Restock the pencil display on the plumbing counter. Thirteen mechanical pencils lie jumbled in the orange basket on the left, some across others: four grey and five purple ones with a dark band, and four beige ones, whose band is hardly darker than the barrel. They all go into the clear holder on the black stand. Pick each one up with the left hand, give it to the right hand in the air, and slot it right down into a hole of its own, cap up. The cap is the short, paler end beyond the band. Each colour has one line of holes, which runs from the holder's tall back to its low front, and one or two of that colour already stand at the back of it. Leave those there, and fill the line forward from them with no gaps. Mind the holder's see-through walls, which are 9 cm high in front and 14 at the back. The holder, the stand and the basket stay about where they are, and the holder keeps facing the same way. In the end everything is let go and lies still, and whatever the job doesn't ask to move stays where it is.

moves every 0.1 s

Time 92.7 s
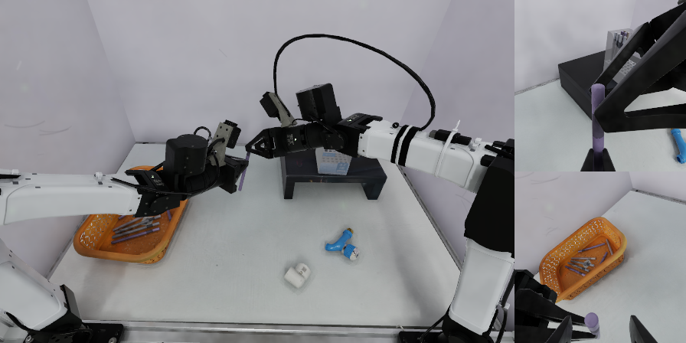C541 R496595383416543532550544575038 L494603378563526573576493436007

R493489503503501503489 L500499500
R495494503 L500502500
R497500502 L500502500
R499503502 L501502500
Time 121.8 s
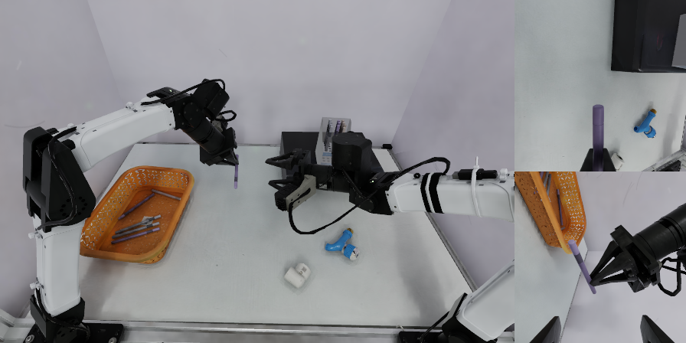C541 R505604368409520535483402513060 L486615391547584527587451503007

R452510495521499494500 L506474501504502494494
R451512505513502496500 L504474502504501495494
R456501508510504500500 L504474502505501495494
R463491508509504503500 L504474502505501495494
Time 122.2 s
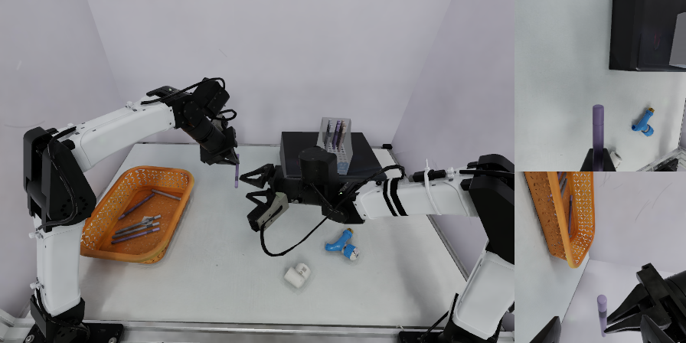C541 R491614366409524534475403503060 L487613390548584527586450503007

R478484508507504504500 L504477502504501495494
R488483508506504504500 L502482501503501496494
R495483507505503503500 L501487500503501497494
R496483505505503503500 L499492499
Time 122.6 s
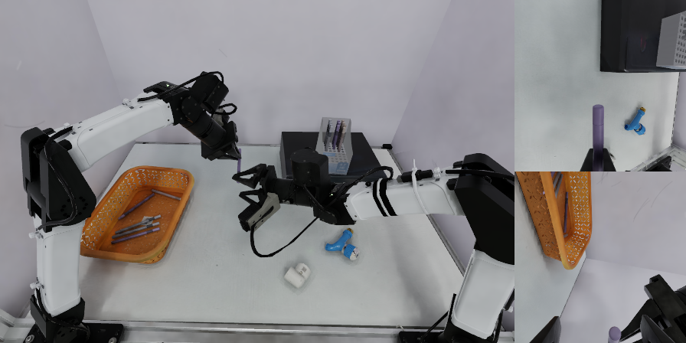C541 R488614367409523536476403501060 L488610391551582528585447501007

R496484504504502503474 L498494499
R496484504504502503474 L498494499
R496486503504501503483 L498495500
R497491501503501502500 L498497500
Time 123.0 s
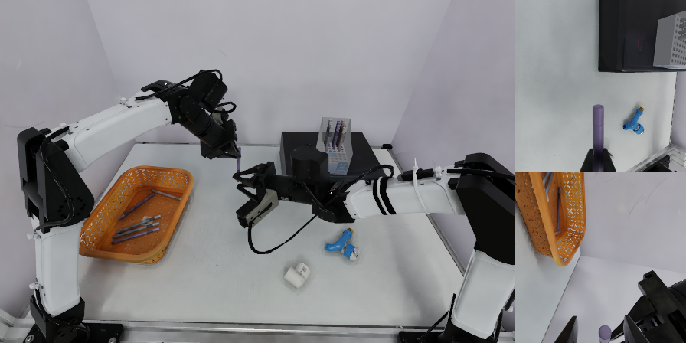C541 R487610368410520538478402499034 L488608391552581529584446500007

R498496500
L499503501
L499505501
L500504502
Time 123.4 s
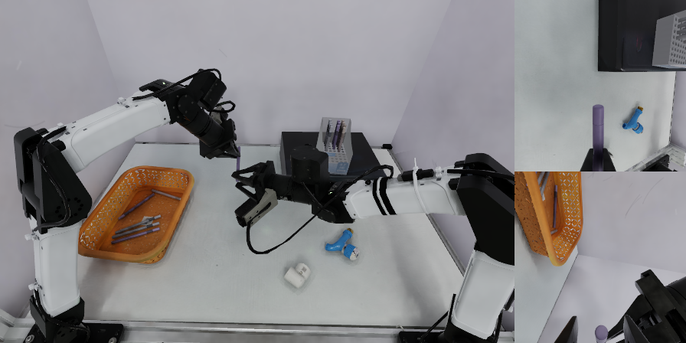C541 R486609368410519539479402498034 L488608390552581529584446500007

L500503502
L500501502
L500501502
hold
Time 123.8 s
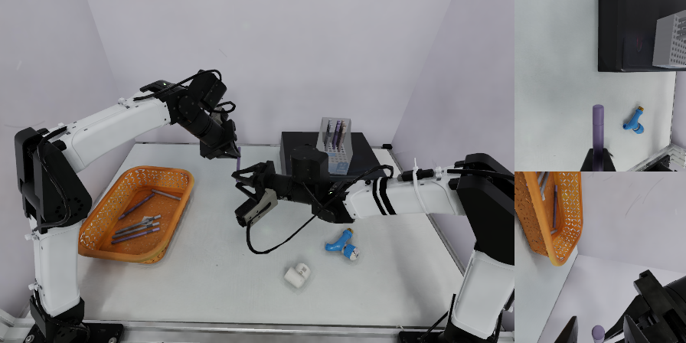C541 R486609368410519539479402498034 L488608390552581529584446500007

hold
hold
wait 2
R500501500499500500466
R500502500499500500466
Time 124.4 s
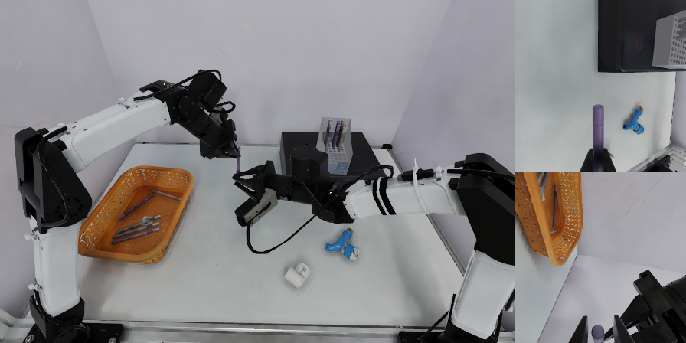C541 R486609368410519539479402498013 L488608391552580529584446500007

R500501500499500500481
R500500500500500500494
R500500500500500500494
R500500500500500500494
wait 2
L500501500499499501520
L500501500499499501520
